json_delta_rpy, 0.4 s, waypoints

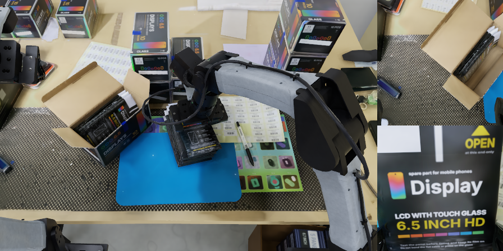R 342 10 61, 14 15 -98, 32 -94 -10, 92. L 273 358 313, 48 2 -88, 2 -100 -1, 98. Camera -129 24 731, 57 0 -82, 2 -100 1

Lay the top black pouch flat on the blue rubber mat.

{"right": {"position": {"x": -10.3, "y": 10.5, "z": 27.3}, "rotation": {"roll": 2.1, "pitch": -2.3, "yaw": -1.3}, "grip": 0.88}}
